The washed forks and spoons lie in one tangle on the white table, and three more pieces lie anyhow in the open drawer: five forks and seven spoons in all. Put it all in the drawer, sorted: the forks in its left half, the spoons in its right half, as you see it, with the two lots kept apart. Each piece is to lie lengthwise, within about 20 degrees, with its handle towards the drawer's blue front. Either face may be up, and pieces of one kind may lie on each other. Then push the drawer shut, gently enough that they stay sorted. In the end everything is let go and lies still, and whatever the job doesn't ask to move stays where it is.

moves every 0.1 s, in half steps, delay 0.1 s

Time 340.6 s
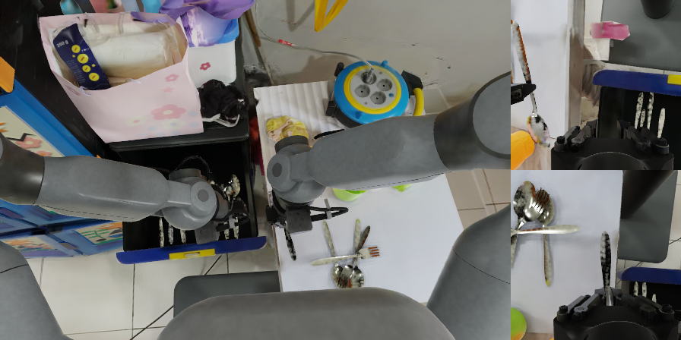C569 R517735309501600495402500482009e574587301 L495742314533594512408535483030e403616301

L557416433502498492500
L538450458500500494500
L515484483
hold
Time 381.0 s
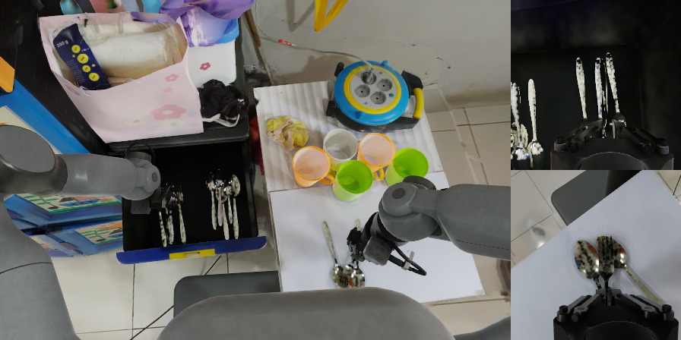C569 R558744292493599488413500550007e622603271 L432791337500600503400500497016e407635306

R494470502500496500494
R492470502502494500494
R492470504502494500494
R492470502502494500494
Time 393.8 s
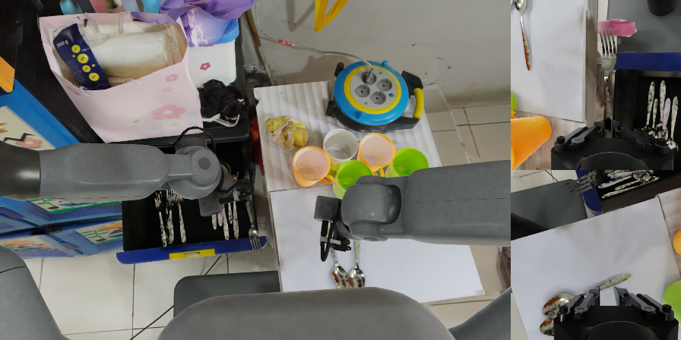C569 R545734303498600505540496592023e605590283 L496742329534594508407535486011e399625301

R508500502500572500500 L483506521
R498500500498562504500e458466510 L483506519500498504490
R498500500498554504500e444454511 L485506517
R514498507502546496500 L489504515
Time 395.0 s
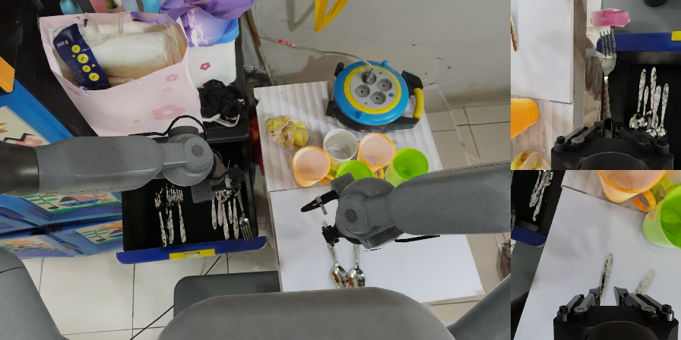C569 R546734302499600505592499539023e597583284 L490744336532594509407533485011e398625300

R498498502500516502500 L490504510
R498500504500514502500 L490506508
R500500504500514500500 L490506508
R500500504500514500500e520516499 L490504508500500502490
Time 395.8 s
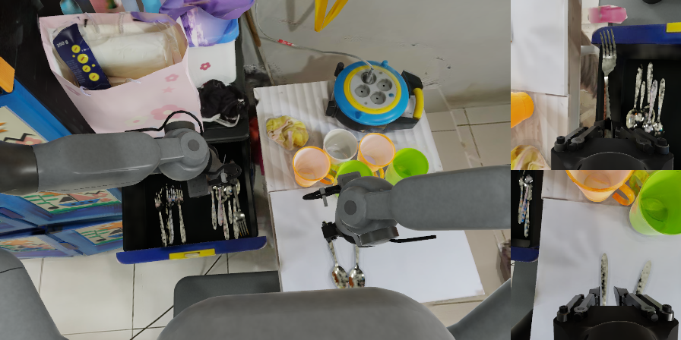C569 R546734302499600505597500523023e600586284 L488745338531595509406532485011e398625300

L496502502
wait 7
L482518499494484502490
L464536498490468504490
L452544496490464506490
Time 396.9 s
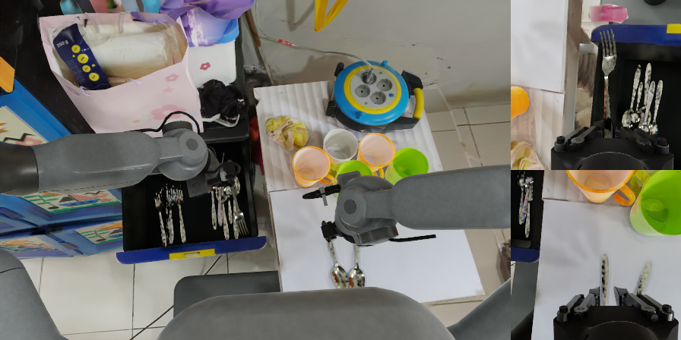C569 R546734302499600505597500523023e600586284 L483749338528596510409529470011e396628299

L454544494490464504490
L454544496490464504490
L454544496490464504490
L454542496490464504490
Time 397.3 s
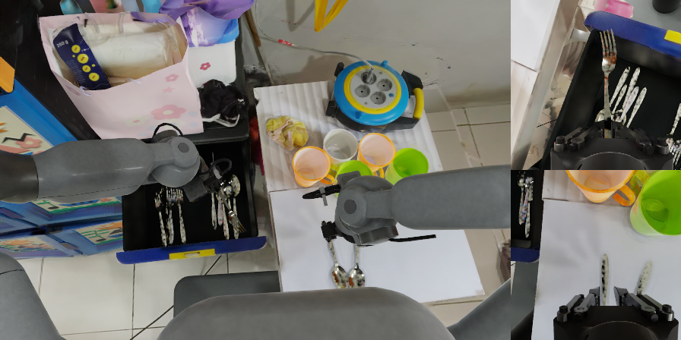C569 R546734302499600505597500523023e600586284 L475757338523597510418525448011e394633298

L454544494490464504490
L456544496492462504490
L456542496492462504490
L458540498494464504490
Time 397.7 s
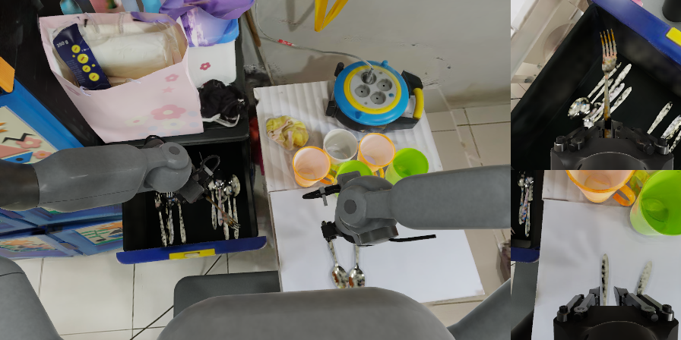C569 R546734302499600505597500523023e600586284 L465766336517598509435518426011e392639297

L458540500494464504490
L458540498494462502490
L456540500496462504490e498516498
L456542498496462504490e504512502
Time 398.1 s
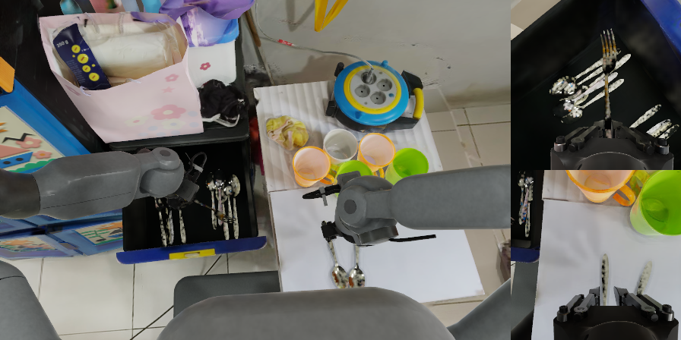C569 R546734302499600505597500523023e600586284 L456775336512599509458513410011e390645295

L456542498496464506490
L452544496496464506490
L456542498498462504490
L456542498498462504490e506512502
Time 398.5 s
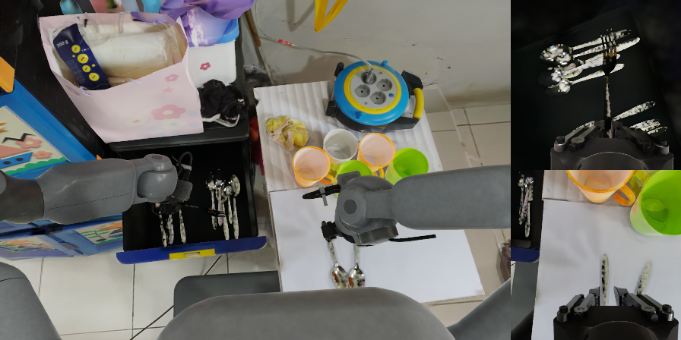C569 R546734302499600505597500523023e600586284 L447784335506599509484510402011e390649294

L458542498498464504490e510506508
L450540500498464506490
L452542498498462504490
L472526499500434498490e493524488
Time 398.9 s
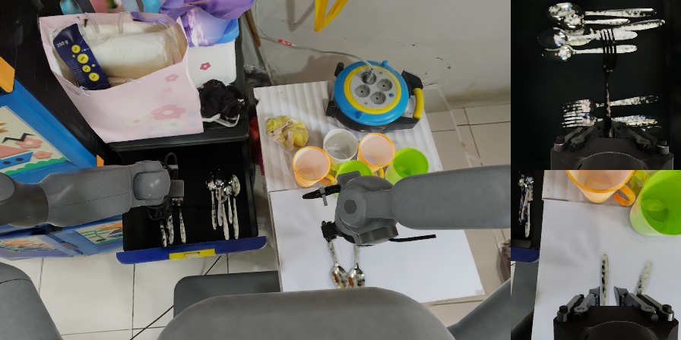C569 R546734302499600505597500523023e600586284 L437793334500600509519509402011e390653293

L494506502502406494490e504496506
L500496504502398492490
L498498502500392492490
L494500500500384492490e483522479
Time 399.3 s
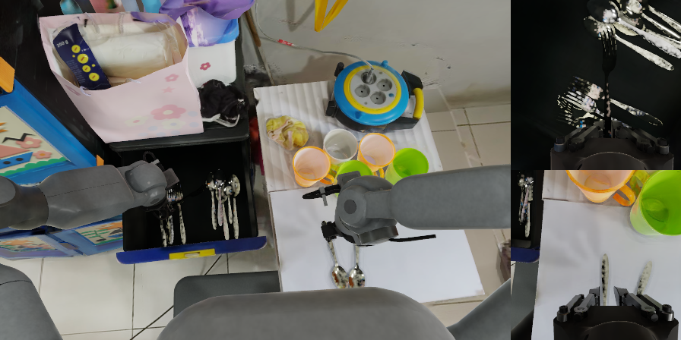C569 R546734302499600505597500523023e600586284 L437794335500599510578506438011e388656290

L498500498500384492490
L505508480502414494490
L512518459504452494490e492502492
L520524447504470494490e500492504
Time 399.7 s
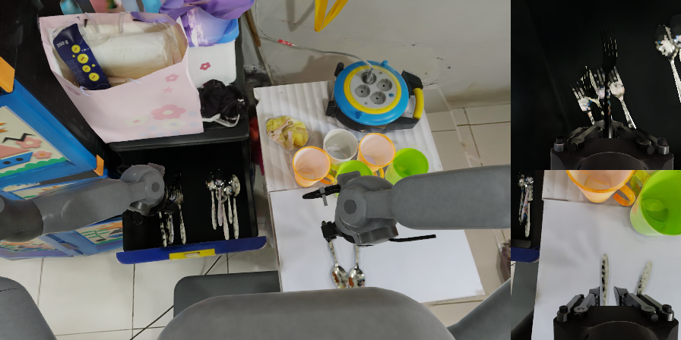C569 R546734302499600505597500523023e600586284 L437796332499599512599503486011e385660287

L514522453504478498490
L513514467502486498490
L509520478500492498490e515494517
L508522494e525488529
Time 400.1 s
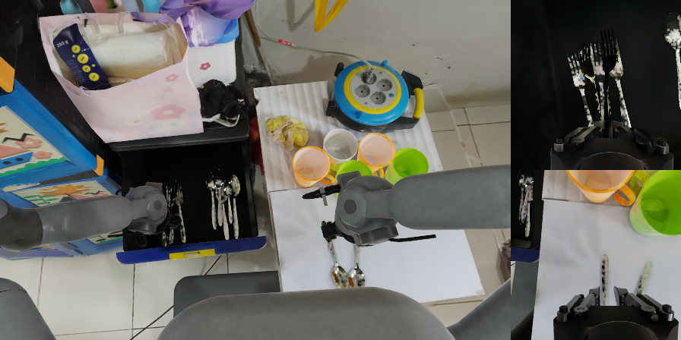C569 R546734302499600505597500523023e600586284 L439800325499599514600501499011e386660287

L502524494502498500490
L500520496
L504518494e525490525
L506512498500498500490e532482535
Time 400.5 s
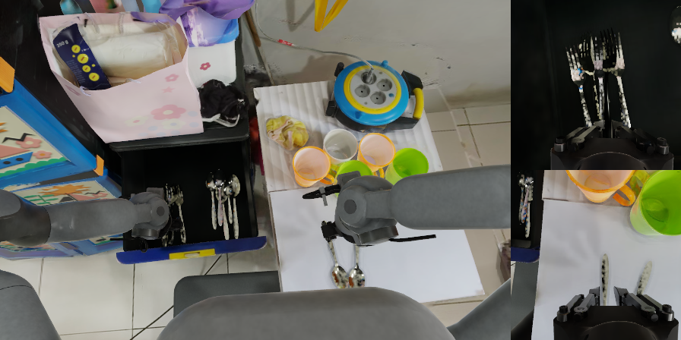C569 R546734302499600505597500523023e600586284 L439805324499599514600501501011e389660290

L500508502
L498510498
L502512496e525490521
L502512496500498500490e531484529
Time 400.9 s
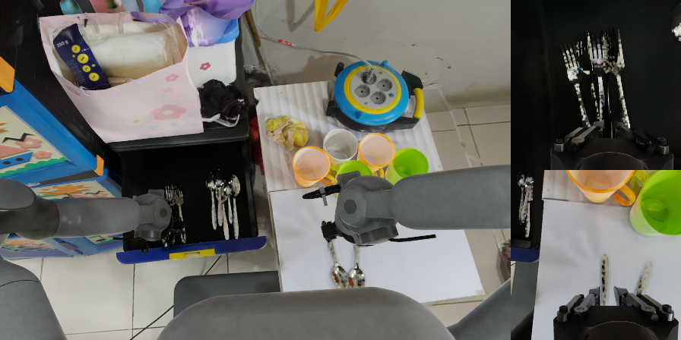C569 R546734302499600505597500523023e600586284 L440807324498599515600501502011e394658295

L498504500
hold
hold
hold
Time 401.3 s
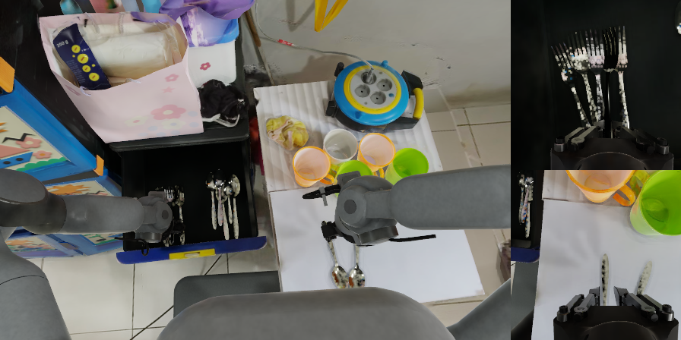C569 R546734302499600505597500523023e600586284 L439807324498599515600502502010e396656297

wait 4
L502500502500500498514
L502500500500500498510
L498500500500500500507
L496502500
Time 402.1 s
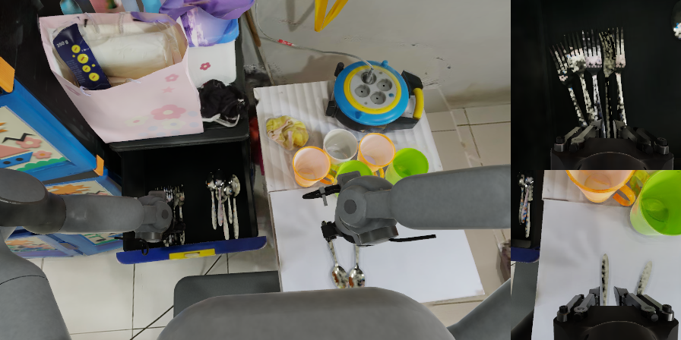C569 R546734302499600505597500523023e600586284 L440807324499599515600501502019e396656297

L496502500
L496502500
L496502498
L496502498
L500460496498502502500
L502420492498506502500
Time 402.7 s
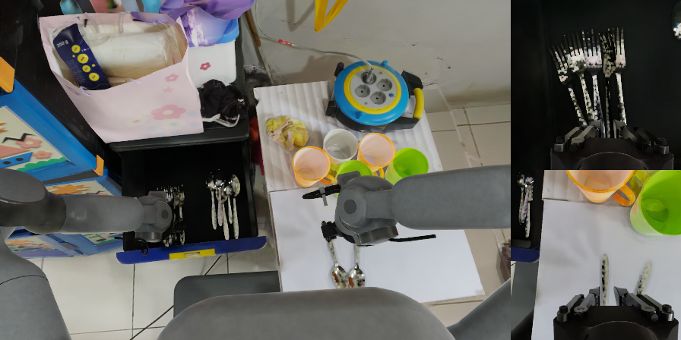C569 R546734302499600505597500523023e600586284 L439805323498599514600502501019e396654298

L518436509494518500500
L527474517488528501500e544462536
L517494519492562504500e564464545
L497496514500596510500
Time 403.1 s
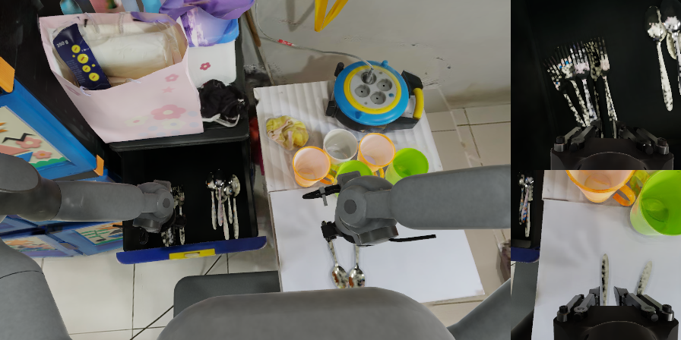C569 R546734302499600505597500523023e600586284 L444796326500600510596502474019e401645302

L488500499499604512500
L496500494497602512500
L496500498498602510500
L494500496498604510500
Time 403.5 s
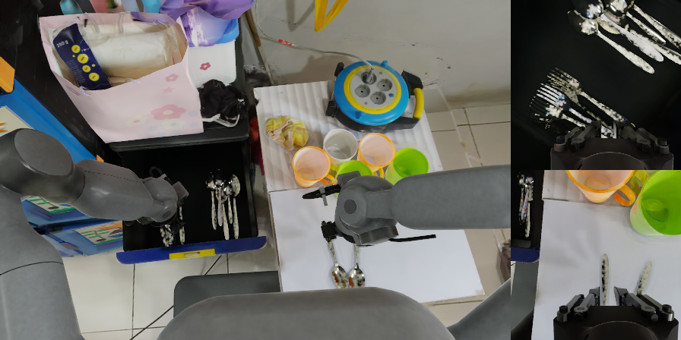C569 R546734302499600505597500523023e600586284 L444796326501600509549508413019e414639309

L492498496499604512500
L496498494498602510500e543486512
L504474498500574504500e500476500
L516452499502542498500
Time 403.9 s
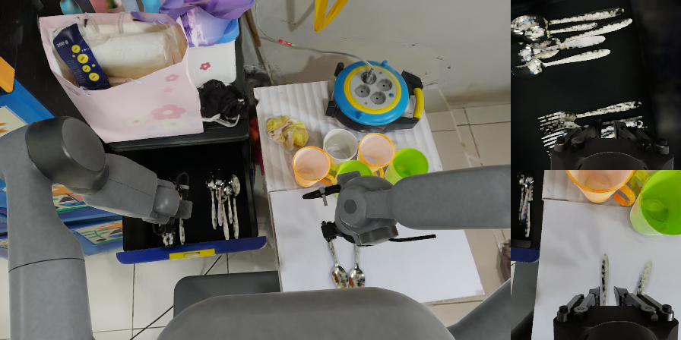C569 R546734302499600505597500523023e600586284 L444793326501600509477510403019e424631312

L528440507504536496500
L528440505504536496500e481450489
L524440503504536498500e467454485
L528440503504534496500
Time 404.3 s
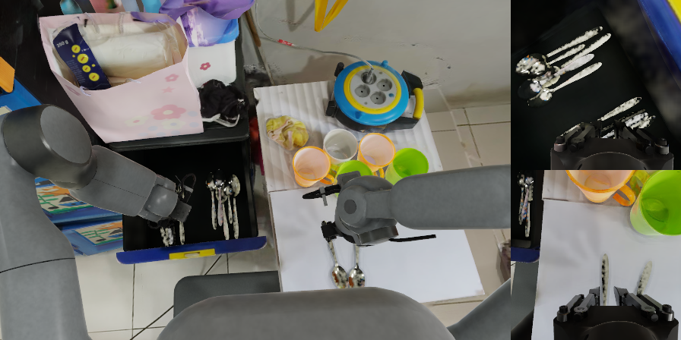C569 R546734302499600505597500523023e600586284 L449781328507599512452513413019e422621310

L532440505504538496500
L526440505506538498500e483452483
L524442503506536498500e469456479
L530440503506534496500
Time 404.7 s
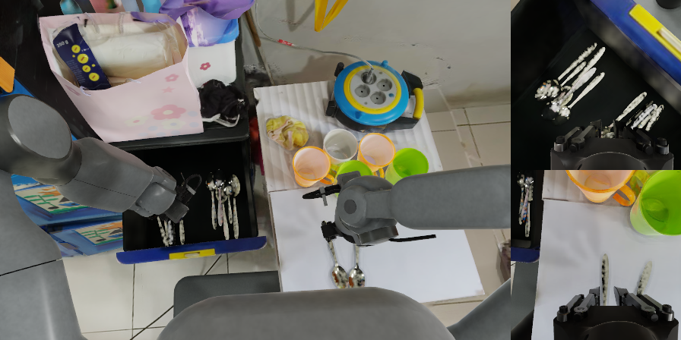C569 R546734302499600505597500523023e600586284 L454769329512598513430518431019e420611307

L530438507508536496500
L526440507508536498500e483454477
L524442503508536498500e473462475
L530440505508536496500
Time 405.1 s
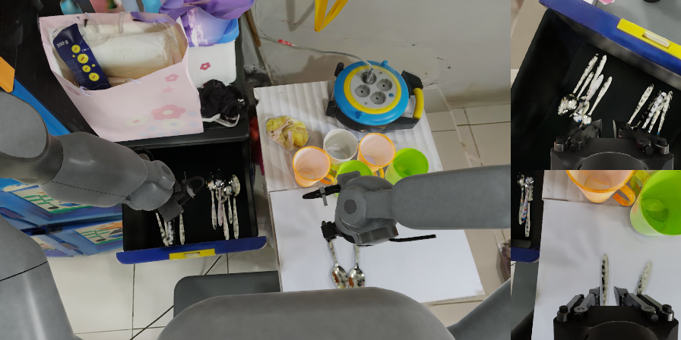C569 R546734302499600505597500523023e600586284 L459757331518597515414523454019e418601302

L530438505510536498500
L528440507510536500500e483460473
L526442503510536500500e473466471
L530440509512534497500
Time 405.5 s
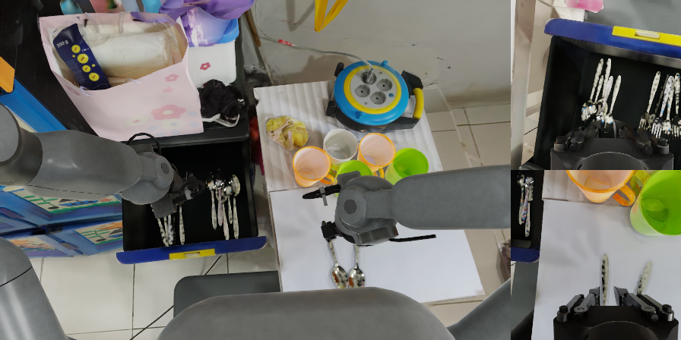C569 R546734302499600505597500523023e600586284 L464746333522596517406525477019e416595298

L520464503506520498500
L508488498
L502500496
hold
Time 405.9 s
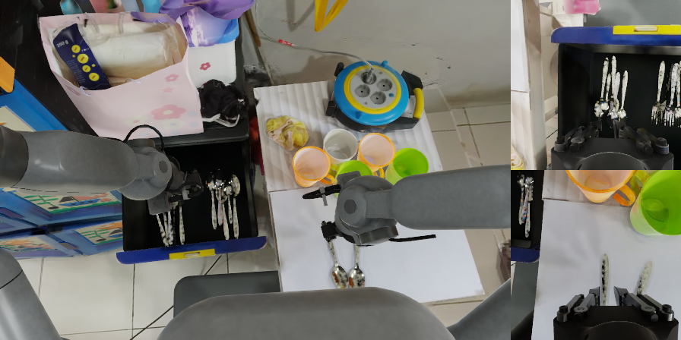C569 R546734302499600505597500523023e600587285 L466741334524595517405527486019e415591296

hold
R500512502
R500522504498502500500
R500526502496502498500
R498522504496502498500e509534520
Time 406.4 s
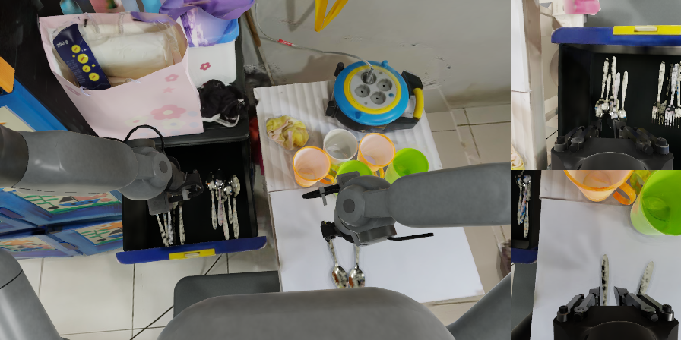C569 R546737303499600503598500522023e600589287 L466741334524595517405527486019e415591296

R498520502e517536515
R496520502496502502500
R498518502
R498514502498500498500
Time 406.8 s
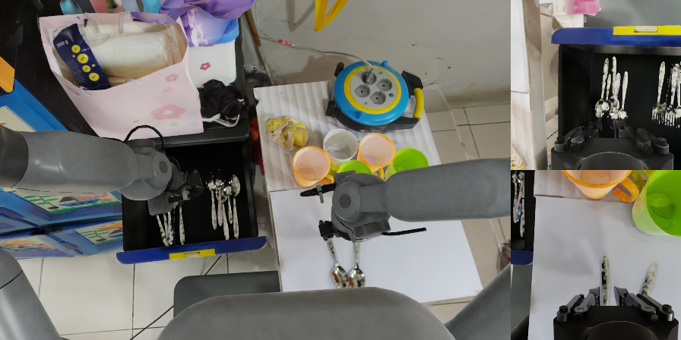C569 R545741303500600501598500520023e602595290 L466741333524595517405527486019e415591296

R500514500e514528507
R500512502e522534503
R496512498
R498512500
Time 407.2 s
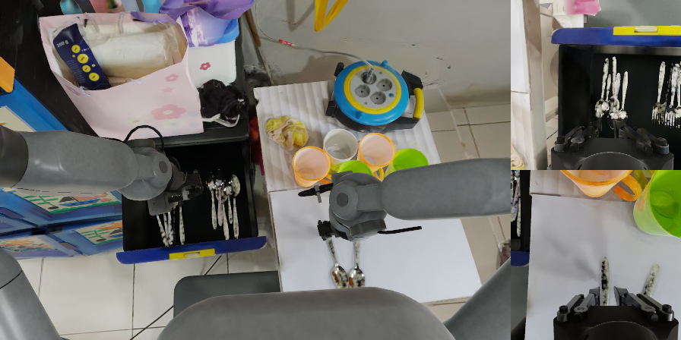C569 R545744303501600500598499521023e603599292 L466741333524595517405527486019e415591296

R500510500
R500510500e516524499
R500510502e520528499
R498512500
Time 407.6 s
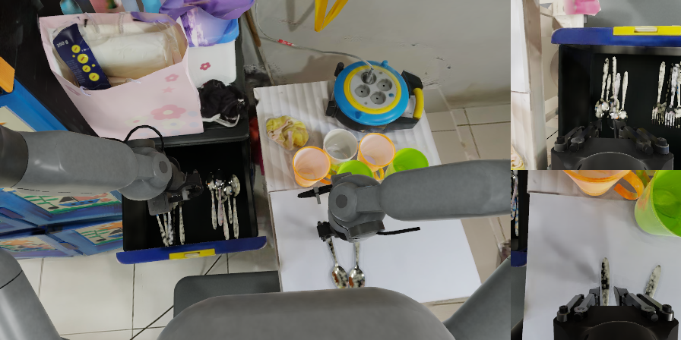C569 R546745303501600500598499521023e604602292 L466741333524595517405527486019e415591296

R498510500
R498510500
R498510502e512522499
R500510502e516524497
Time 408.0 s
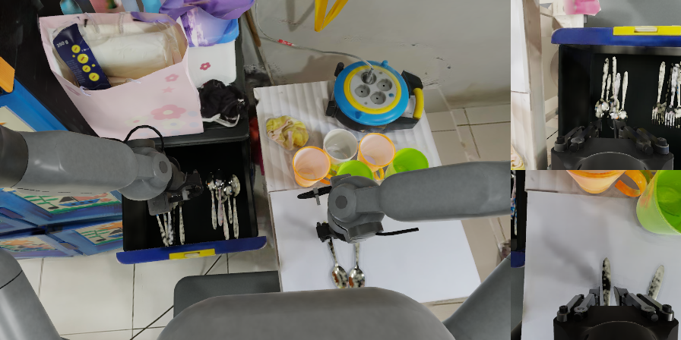C569 R546747304501600500598499521023e606605293 L466741333524595517405527486019e415591296

R498508498
R500506498
R500506498
R500506498
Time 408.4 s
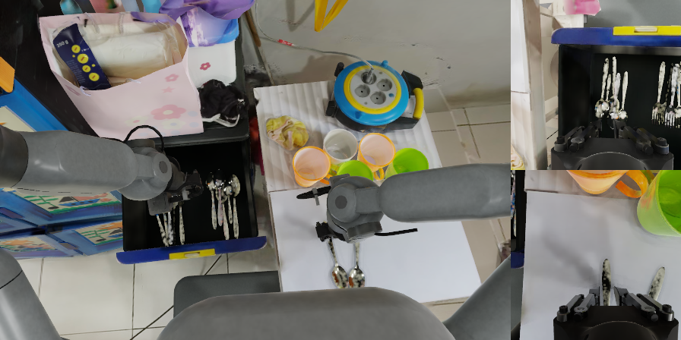C569 R545748304501600501598499521023e607607293 L466741333524595517405527486019e415591296

R500506498
R500506498
R500506498
R500506498
R500506498
R500506498
R500506498
R500506498
R500506498
R500506498
R500506498498502502477
R500508498498502502477
R500504498498500500487
R500504498500500500489
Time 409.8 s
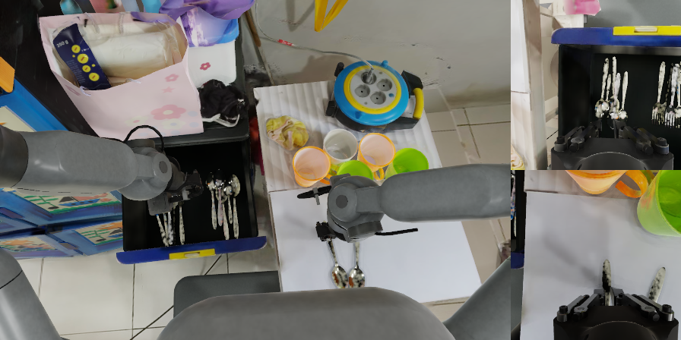C569 R545748304500600500598500521012e608607292 L466741333524595517405527486019e415591296

R500504498500500500489e506510500
R500504498500500500489e506510500
R500504498
R500504498
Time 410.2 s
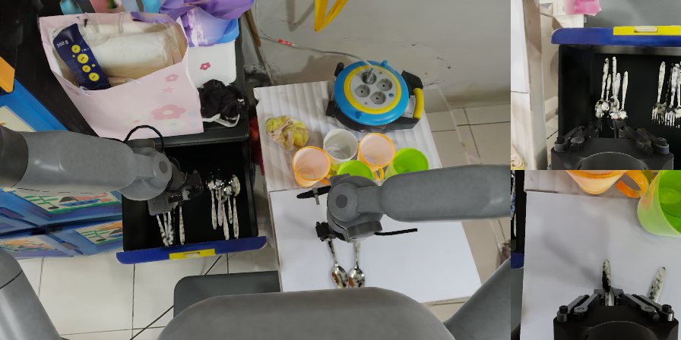C569 R545748304501600500598499521012e608608292 L466741333524595517405527486019e415591296

R500504498
R500504498
R500504498
R500504498
R500504498
R500504498
R500504498
R500492498
R500482498
R500472498500500502490
R498470498502498504490e531498469
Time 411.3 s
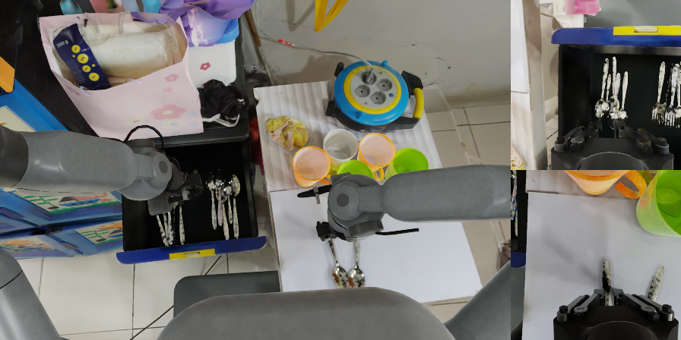C569 R545744304500600500598500521012e611607289 L466741333524595517405527486019e415591296

R498470498504498504490e532502464
R494468500504498506490
R494468500504498506490
R496468502504498504490
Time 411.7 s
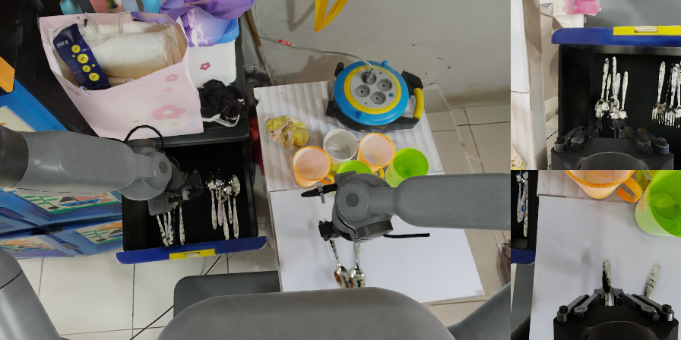C569 R545739303496600502597503522012e615606284 L466741333524595517405527486019e415591296

R498472498502498502490
R490478494504490502490
R482484491504480500490
R475488487504476500490
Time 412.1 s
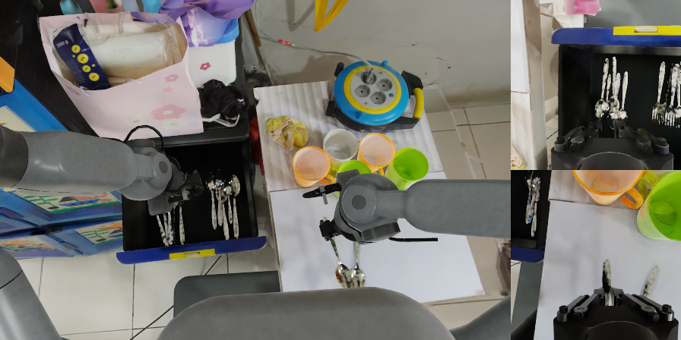C569 R543735302495600504596503529012e616604281 L466741333524595517405527486019e415591296

R482492493504484500490
R481498489502484500490
R477500489504478498490
R475500485504476496490
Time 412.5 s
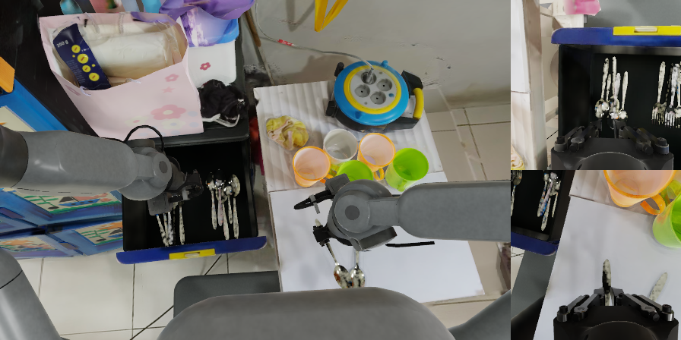C569 R538734301496600507590501543012e612602285 L466741333524595517405527486019e415591296

R475502485502476496490e459480532
R475502487502478498490e459478530
R479502489502480496490
R483502489502484496490
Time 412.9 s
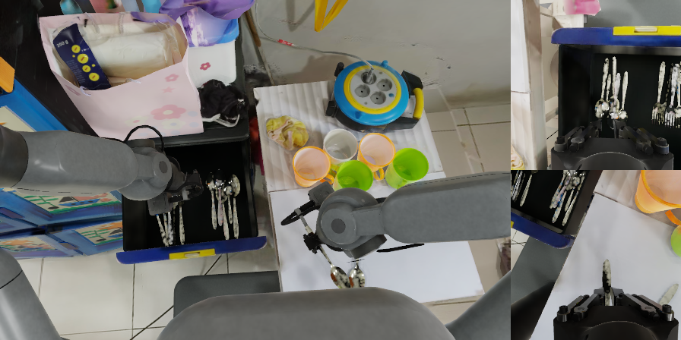C569 R534734299496600507584499554012e606600289 L466741333524595517405527486019e415591296

R484502491502484498490
R486500491502484498490
R486500491502486498490
R488502491502488498490e467482516
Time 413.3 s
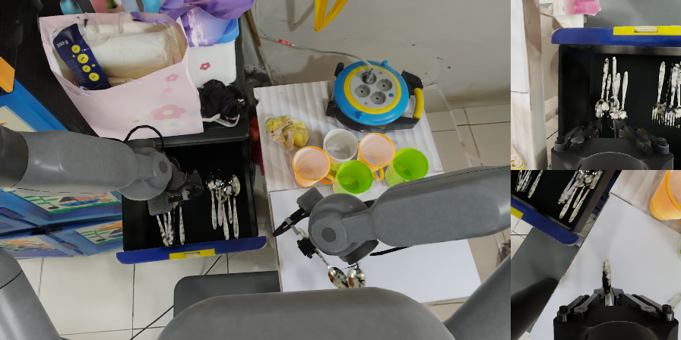C569 R531734298497600509578497563012e601598293 L466741333524595517405527486019e415591296

R490502490502488498490e467480514
R494500494502488498490
R494500494500492498490
R494500494500494498490
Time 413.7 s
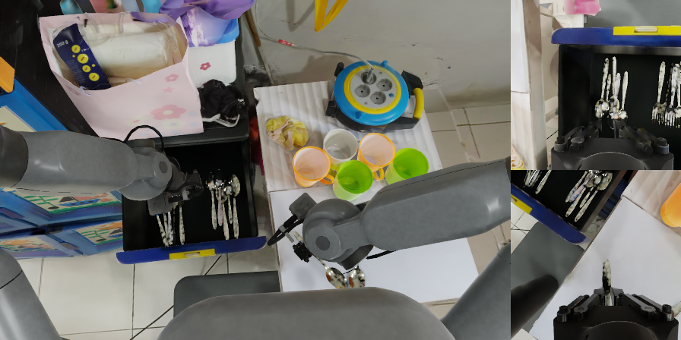C569 R529734297497600509574496567012e597596295 L466741333524595517405527486019e415591296

R492500494500492498490
R492502494502490498490e472486509
R490502494502490498490e468484509
R494500494502490498490
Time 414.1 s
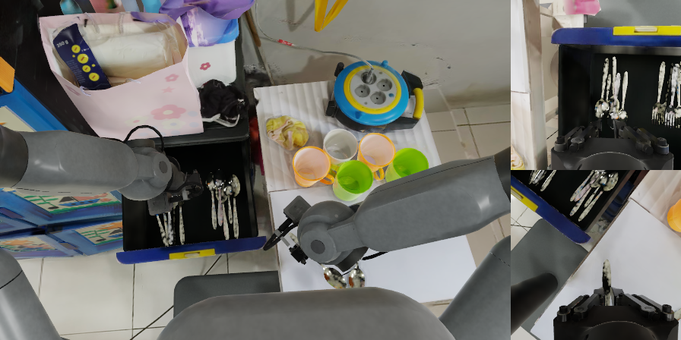C569 R527735296498600510569494572012e593595297 L466741333524595517405527486019e415591296

R492500494502490498490
R490500494500490498490
R490500494500490498490
R492500496502494500490e474486505
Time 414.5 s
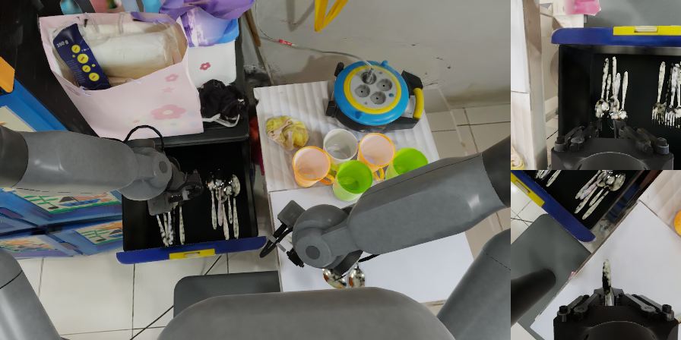C569 R526735295498599510565494575012e589593298 L466741333524595517405527486019e415591296

R496500498502450496490e464470500
R504500498501404488490
R508500502503394486490
R504500500503394488490e443452489
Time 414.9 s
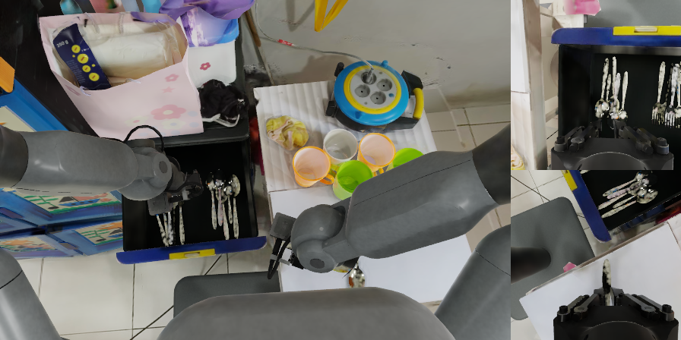C569 R525735295498599510514490599012e582588298 L466741333524595517405527486019e415591296

R506500498503394488490e413428482
R516500501505390484490
R514500501505392484490
R512500501505392484490
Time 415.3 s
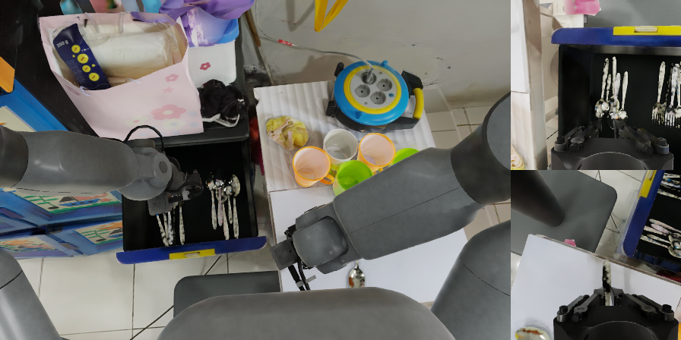C569 R523735295496599510438490578012e569578295 L466741333524595517405527486019e415591296

R514500501503392484490
R514500501503394484490e471484489
R514500507505396486490e496496496
R498500502502396490490
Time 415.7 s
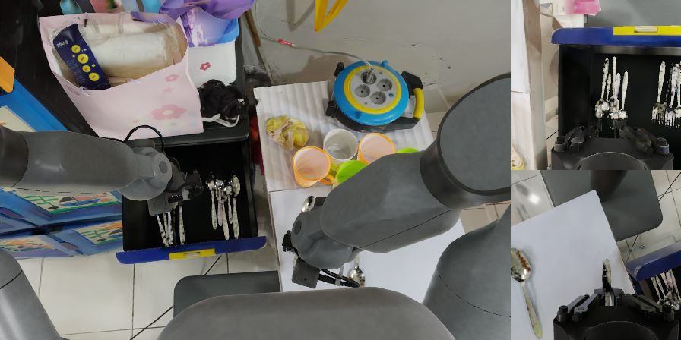C569 R524735295497599510400496507012e558572292 L466741333524595517405527486019e415591296

R506500502502442492490
R506498506502488496490e506502500
Re520506505
R496500500
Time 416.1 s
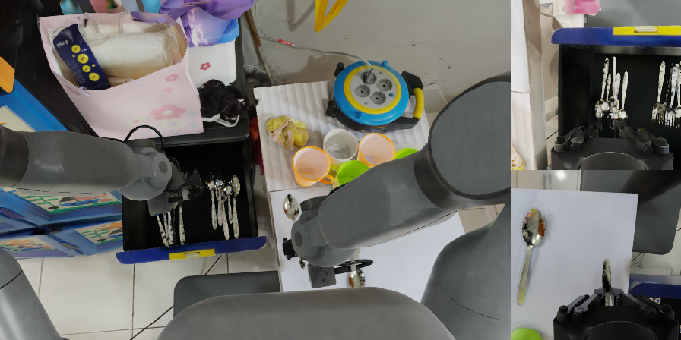C569 R525734295498599510402500482012e557572291 L466741333524595517405527486019e415591296

hold
L524498489500500496500e496506502
L584490460495504488500e490520508
L653476423491508480500e485536517
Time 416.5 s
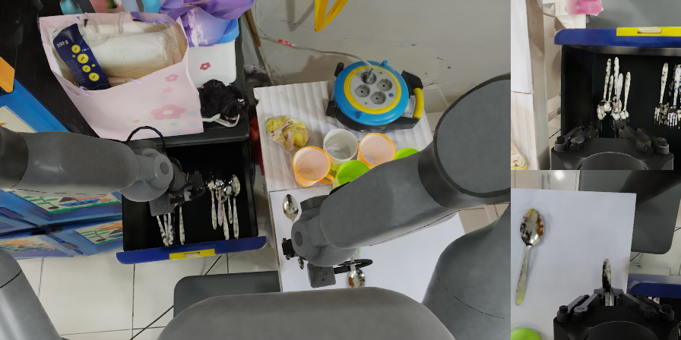C569 R524734296498599510402500482012e558572291 L473741330527595516406530486019e414593296

L688456399491508474500e481548519
L679438388491508472500e481552519
L644434399491508476500e483544513
L589450434493506484500e488530509
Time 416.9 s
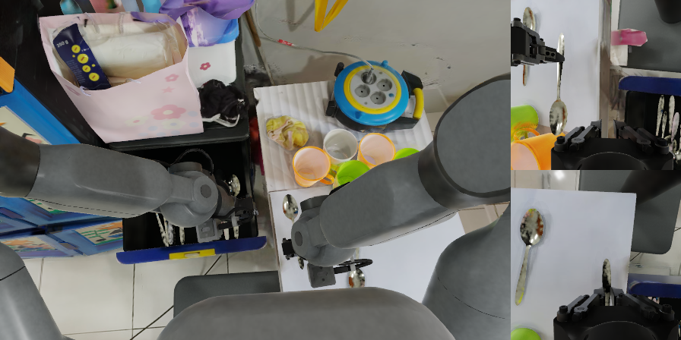C569 R524735296498599510402500482012e558572291 L507730310544590509411545488019e410601299

L537478472498502494500e494514502
L506496494
hold
hold
